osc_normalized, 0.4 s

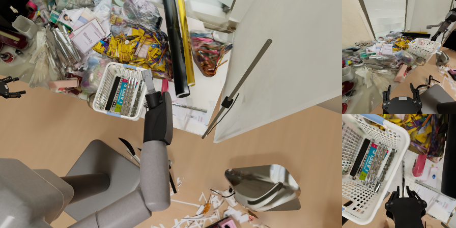R 550 -118 71, 15 21 -97, 73 -68 -4, 24. L 266 424 150, 75 -33 -57, -39 -92 1, 70. Camera 358 -348 1064, 19 13 -97, 55 -83 -1

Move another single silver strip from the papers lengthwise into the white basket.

[0.002, -0.019, -0.099, -0.005, 0.005, -0.019, 0.32, 0.000, 0.000, 0.000, 0.000, 0.000, 0.000, -1.00]
